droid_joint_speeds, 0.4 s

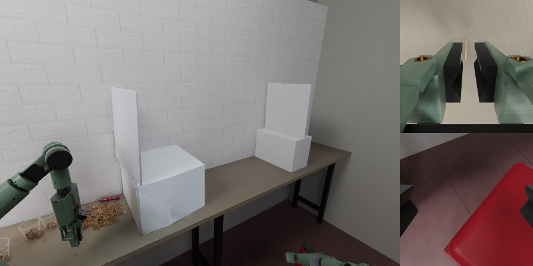R joints 109 -87 -68 -81 13 52 -9, 739 -423 -144, 75 0 -66, 2 -100 2, 75. L joints 32 64 -67 -87 -57 124 34, 611 435 66, 0 -1 -100, -99 -17 0, 10. Torso joints 450. Base. Camera 89 2 609, 96 1 -29, 1 -100 0

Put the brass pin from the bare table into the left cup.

[0.00, 0.00, 0.00, 0.00, 0.00, 0.00, 0.00, 0.00, 0.20, -0.02, 0.04, 0.06, 0.10, -0.21, 0.18, 0.78, 0.000, 0.000, 0.000, 0.000]
